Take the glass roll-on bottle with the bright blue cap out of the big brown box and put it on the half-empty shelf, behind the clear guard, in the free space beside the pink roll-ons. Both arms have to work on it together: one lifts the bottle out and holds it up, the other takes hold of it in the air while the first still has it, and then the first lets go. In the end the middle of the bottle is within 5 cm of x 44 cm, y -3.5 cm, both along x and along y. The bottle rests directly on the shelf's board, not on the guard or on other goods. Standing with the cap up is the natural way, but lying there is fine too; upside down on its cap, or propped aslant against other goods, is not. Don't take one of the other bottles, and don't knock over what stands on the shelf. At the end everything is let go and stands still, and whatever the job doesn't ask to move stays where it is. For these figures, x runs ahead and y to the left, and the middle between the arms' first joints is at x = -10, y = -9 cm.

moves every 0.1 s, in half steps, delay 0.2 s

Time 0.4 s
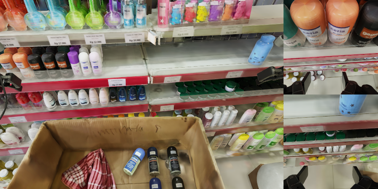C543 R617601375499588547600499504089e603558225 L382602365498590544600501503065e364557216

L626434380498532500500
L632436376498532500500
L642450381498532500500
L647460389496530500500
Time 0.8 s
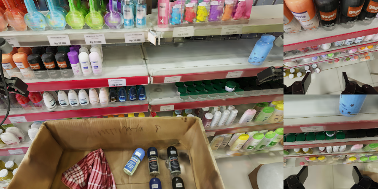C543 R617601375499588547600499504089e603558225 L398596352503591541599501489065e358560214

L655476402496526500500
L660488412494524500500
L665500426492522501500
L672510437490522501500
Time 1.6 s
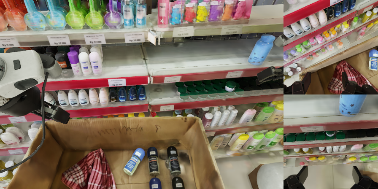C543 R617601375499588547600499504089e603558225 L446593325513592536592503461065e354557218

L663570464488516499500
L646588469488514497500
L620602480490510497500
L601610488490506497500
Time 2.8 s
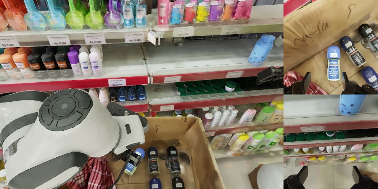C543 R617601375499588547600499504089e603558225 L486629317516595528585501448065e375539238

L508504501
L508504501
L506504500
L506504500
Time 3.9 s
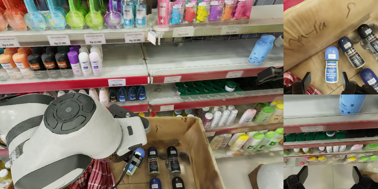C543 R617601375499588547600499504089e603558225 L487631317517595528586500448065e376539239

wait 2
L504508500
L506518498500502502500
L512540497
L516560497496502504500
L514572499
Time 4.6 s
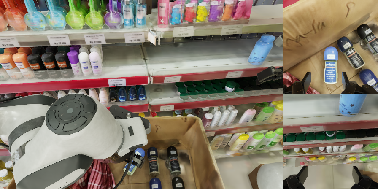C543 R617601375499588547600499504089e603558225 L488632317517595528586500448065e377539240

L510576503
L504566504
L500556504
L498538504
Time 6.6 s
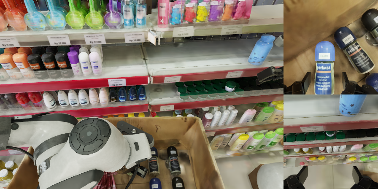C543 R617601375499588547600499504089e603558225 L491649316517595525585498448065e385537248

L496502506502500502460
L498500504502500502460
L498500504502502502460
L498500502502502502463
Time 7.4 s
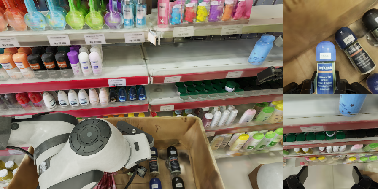C543 R617601375499588547600499504089e603558225 L490649316517595526585499448038e385537248

hold
hold
L500488500498498498490
L500478500498494496490
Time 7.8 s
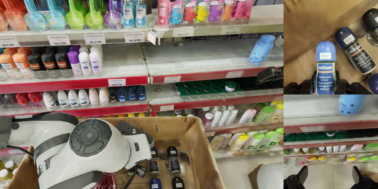C543 R617601375499588547600499504089e603558225 L490649316516595527585500447038e385537248

L498442500497488490490
L498408496497484484490
L498364494497478478490
L499328490498472472490
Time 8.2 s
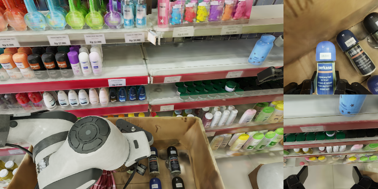C543 R617601375499588547600499504089e603558225 L490645318518595526587497451038e382537247

L497300488502468468490
L493284488504466466490
L490282499509466460490
L487288509513468455490
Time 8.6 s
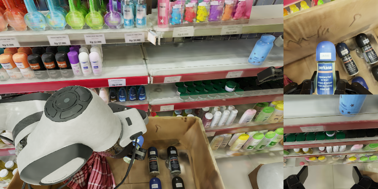C543 R617601375499588547600499504089e603558225 L491624319526593525592484464038e374538242

L488324537521476449490
L488358565527482446490
L489398581531488446490
L486432587533494450490
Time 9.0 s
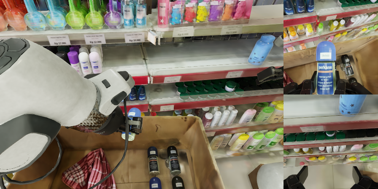C543 R617601375499588547600499504089e603558225 L492597326541583538591466475038e367543233

L483452581533498458490
L483458571532500462490
L489460553526502470490
L497466540520504473490
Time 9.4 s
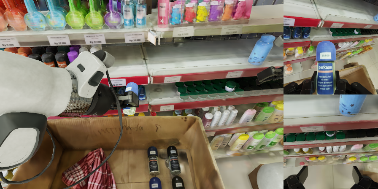C543 R617601375499588547600499504089e603558225 L491591339555566552583451474038e366544231

L502472526513506481490
L505474518509506487490
L503478510505506490490
L502478504504504492490
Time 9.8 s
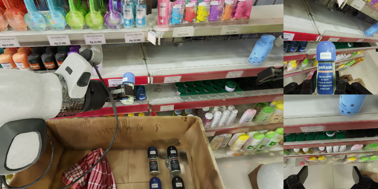C543 R617601375499588547600499504089e603558225 L490588346561553559578445469038e366541235

L500476498504504494490
L498476496504504494490
L498476496504504496490
L498476496502504496490
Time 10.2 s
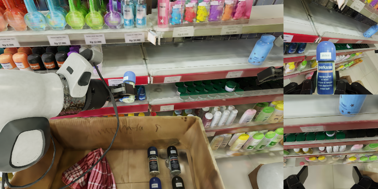C543 R617601375499588547600499504089e603558225 L491588348562552559577444469038e366540237

L496478496502504496490
L496478496502504496490
L496478496502504496490
L496478496502504496490
L496478496502504496490
L498478496504504496490
L498480496
L500486498
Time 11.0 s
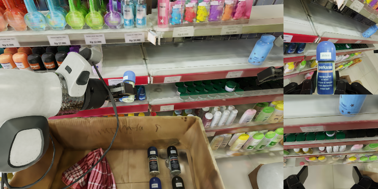C543 R617601375499588547600499504089e603558225 L490587347563552558576443468038e365540237

L498490498
L498490500
L498490500
L498490500
L498490500
L498490500
L498492500
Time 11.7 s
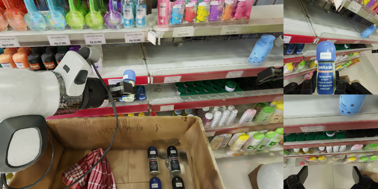C543 R617601375499588547600499504089e603558225 L491586347564551558575443467038e365540238

L498492498
L500494498
L500494498
L498494498
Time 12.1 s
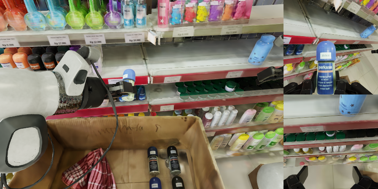C543 R617601375499588547600499504089e603558225 L491586347564550558575443466038e365540237

L498494498
L498494498
L498494498
L498494498
L498496498
L498496498
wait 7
L496504500
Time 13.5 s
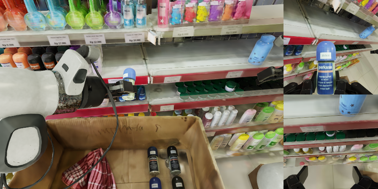C543 R617601375499588547600499504089e603558225 L491585347564550558575443466038e365540237

L498504500
L498506500
L498506500
R496498502e504500500 L498506500
R484494507502498502500e516496503 L498506500
R463486516502496506500e536492508 L498506500
R436474526503492512500e559486514 L498506500
R408464534503490518500e585478525 L498504500
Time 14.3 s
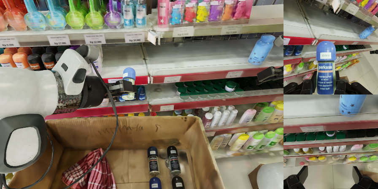C543 R616601375498588547600499505089e605558226 L491585347564550558575443466038e365540237

R383454541503488522500e606470539 L498504500
R363448543500488526500e619462556
R347444542498486528500e626456574
R333442538494484530500e624454592
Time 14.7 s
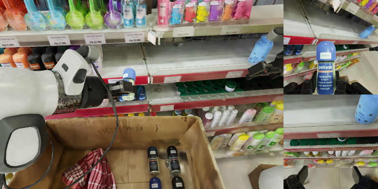C543 R601596379488586549599508511089e616556229 L491585347564550558575443466038e365540237

R322440529492484530500e619452608
R312438518488484529500e610452623
R305438506486484529500e598452634
R300440493484484527500e581454643
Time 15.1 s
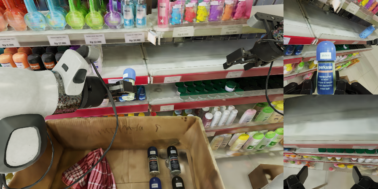C543 R575588382470584545595524520089e633552240 L491585347564550558575443466038e365540237

R301442479482486525500e563458648
R302444465481486523500e545460649
R307448452481486521500e527462646
R315450442479488519500e509466639
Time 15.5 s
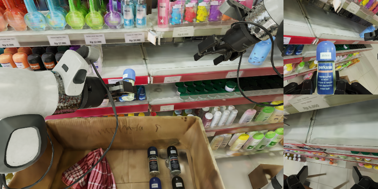C543 R544580377453581534588540526089e645546259 L490586347564550558575443466038e365540237

R330454435479488515500e496468630
R344458430481490513500e485472617
R360462431483492509500e475476603
R380466434486494507500e472480586
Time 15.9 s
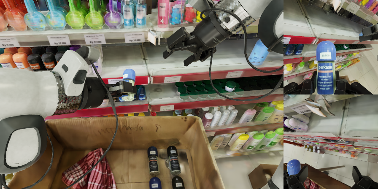C543 R520574367444580522582550528089e648543276 L490586347564550558575443466038e365540237

R401470444488496505500e471482570
R425476457490498503500e474486554
R449482477494500504500e480490537
R472486494e487494521
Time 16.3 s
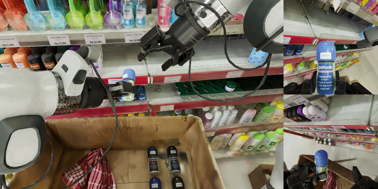C543 R500570354439578512578556528089e645540289 L490585347564550558575443466038e365540237

R486490503
R494492508
R494492506
R494492506
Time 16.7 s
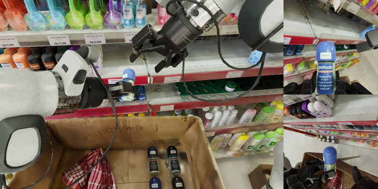C543 R498569353438578510577558527089e644539292 L490586347564550558575444466038e365540237

R494492506
R494492506
R494492506
R494494504
R494496502
R494498502
R496500502
hold
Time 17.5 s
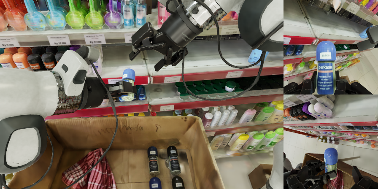C543 R497568353438578511577558526089e643539292 L490586347564550558575444466038e365540237

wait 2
R494506502500500498477
R490512501500500498477
R478526503500500498477
R470538504502502500494
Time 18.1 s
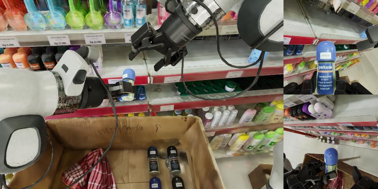C543 R497568353438578511577558526080e643539292 L490586347564550558575444466038e365540237

R464550504
R462558502
R468556502
R474548502
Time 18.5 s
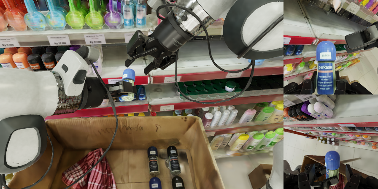C543 R491574354438578512578557526066e639537294 L490586347564550558575443466038e365540237

R480538501
R486530499
R492524497
R496518496
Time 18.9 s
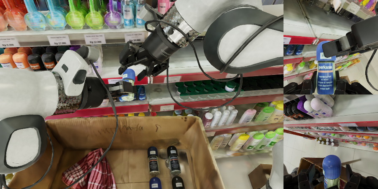C543 R487580355439578513578557527066e635535295 L490586347564550558575443466038e365540237

R500514496
R502510496
R502508494
R504508494
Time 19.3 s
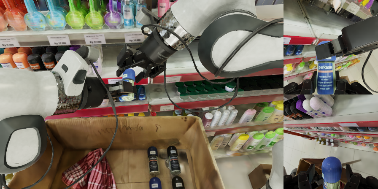C543 R486581355439578513578556527066e634535295 L490585347564550558575443466038e365540237

R504508494
R504508494
R504508494
R504508494
R504506494
R504504494
R504500494
R502498496
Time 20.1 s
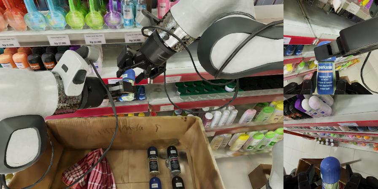C543 R486582355439578513578556526066e634535295 L490585347564550558575443466038e365540237

R502498496
R504498496
R504498496
R504498494
R502498494
R502498494
R502498494
R502498494498498502460
R502498494498498502460
R504498496498498500460
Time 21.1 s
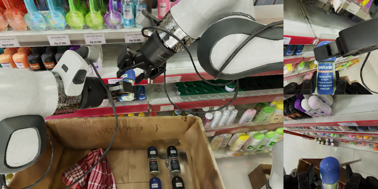C543 R486582355439578513578557526065e634535295 L490585347564550558575443466038e365540237

R504498496498498500460
R504498496500498500460
R504498496500498500460
R504498496500498500460
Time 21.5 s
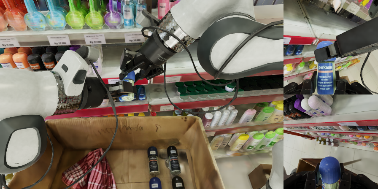C543 R486582355439578513578557526041e634535295 L490585347564550558575443466038e365540237

R504498496
R504498496
R504498496
R504498496
R504498496
R504498496
R504498496 L500500500500500500530
R504498496 L500500500500500500530
R504498496 L500498500500500500530
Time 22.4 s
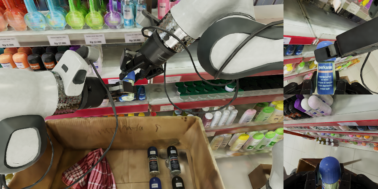C543 R486582355439578513578557526041e634535295 L490585347564550558575443466038e365540237

R502498496 L500502500498500500523
R502496500 L498506502498500502511
R502496500 L496508502
R500496502 L496510502
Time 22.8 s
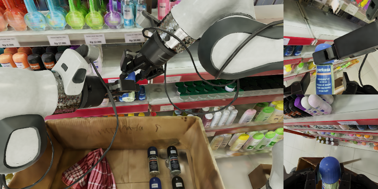C543 R486582354439578512578557527041e634535295 L491584347565549558575443466068e365540237

R500496502 L496510502
R500496502 L496510502
R500496502 L496510502
R500496502 L496510502
R500498504 L496510502
R500498504 L488504493
R500498504 L483496487
R500498504 L460476467
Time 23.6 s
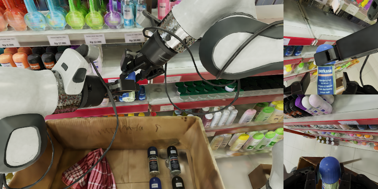C543 R486582354439578512578557527041e634535295 L491585347564550558575443466068e364541236

R500498504 L439458450
R500498506502502500490 L401446442
R499496508506504500490 L368442439
R499492516518506499490 L348458462
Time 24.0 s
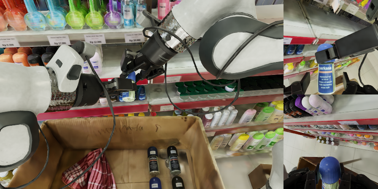C543 R486582354439578512578557527041e634535295 L487580343564552557576444467068e359545230

R496490524530508498490 L345474484
R496488534544510497490 L366494501
R493490540554514497490 L389506509
R493490546558514498490 L423512507504504504500
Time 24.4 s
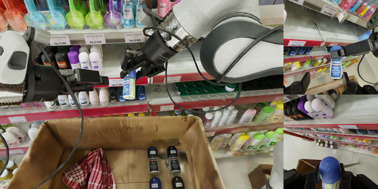C543 R487580356440577521579553532041e634535291 L466572340564550559575441469068e347558219

R491490548560514498490 L450512505504506504500
R489492549562514496490 L474512498504506504500
R487490551562514496490 L486512497504506504500e486510499
R483492549560514496490 L492512494504506506500e490508499
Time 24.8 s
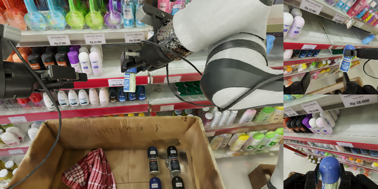C543 R488576362443567549582540541041e631534281 L457572342563550559575441470068e342564216

R481492549560512498490 L494510494504506504500
R481492549558510498490 L494508496504506504500
R481490547558508498490 L494508496504506504500
R483488547556508496490 L494508496504506504500
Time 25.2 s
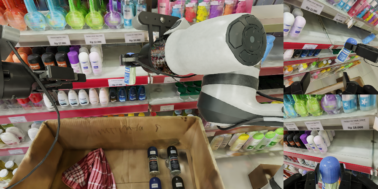C543 R488573368449550570586525545041e623534270 L456572342563550559575441470068e341564216

R481482545556508496490 L494508496504506504500
R481472541554506497490 L494508496504506504500
R482466537552506499490 L494506496504506504500e498510494
R484466531548504501490 L494506498504504502500e499510492
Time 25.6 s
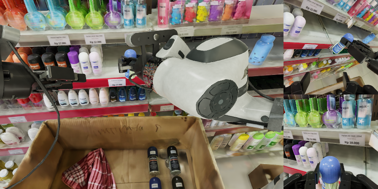C543 R487573375456524587590505544041e610534259 L456573342563550559575442469068e341564215

R482470527542504501490 L494504498
R480478525532502500490 L494502500
R481490523524500500490 L496502500
R481498521516498501490
